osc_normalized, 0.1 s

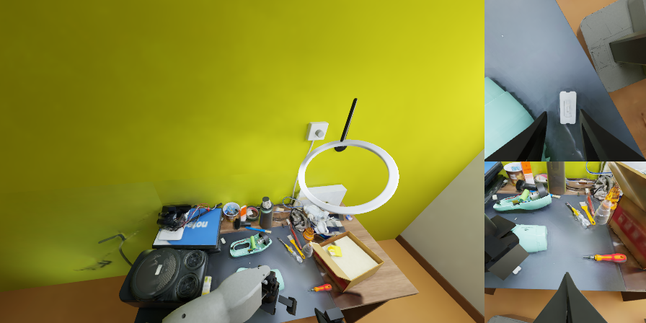R 308 -197 132, 85 14 -50, 17 -99 0, 0. L 360 -50 22, -7 -15 -99, -91 42 0, 37. Base. Camera 150 59 870, 83 1 -56, 1 -100 0

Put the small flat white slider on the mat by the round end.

[0.000, 0.000, 0.000, 0.000, 0.000, 0.000, 1.00, -0.007, -0.003, -0.016, 0.000, 0.000, 0.000, 0.18, 0.000, 0.000, 0.000]
